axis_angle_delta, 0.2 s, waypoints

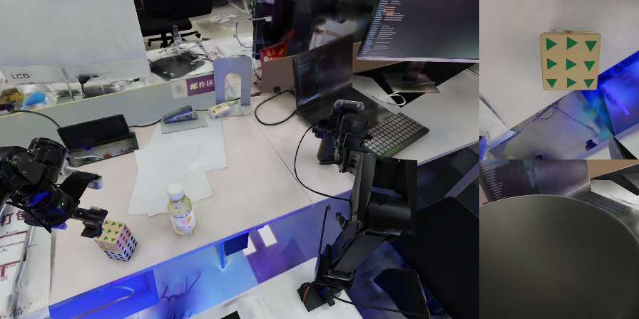R 364 -570 174, 77 -54 -33, -58 -82 -1, 71. L 298 188 191, 7 -5 -100, -59 -81 0, 87. Camera -109 -6 750, 60 -28 -75, -41 -91 1

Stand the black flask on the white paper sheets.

right position: 0.2 -0.2 1.2; rotation: -0.69 -0.72 0.00 2.0; gripper: 3.0
left position: 0.0 0.0 0.0; rotation: -0.06 -0.70 -0.71 0.1; gripper: 8.8
